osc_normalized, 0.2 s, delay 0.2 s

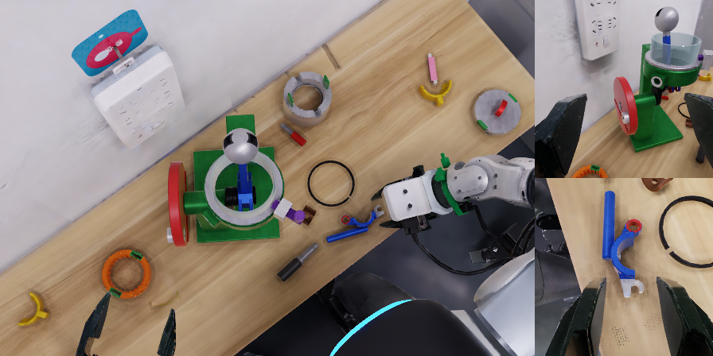R 161 -178 30, 28 62 -74, 94 -35 7, 33. L 227 167 243, 62 -78 -6, -79 -62 0, 70. Camera 127 59 1050, 17 -12 -98, -60 -80 0

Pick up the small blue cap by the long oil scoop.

[-0.002, -0.001, -0.003, -0.006, 0.000, 0.001, 0.25, 0.000, 0.000, 0.000, 0.000, 0.000, 0.000, -0.76]
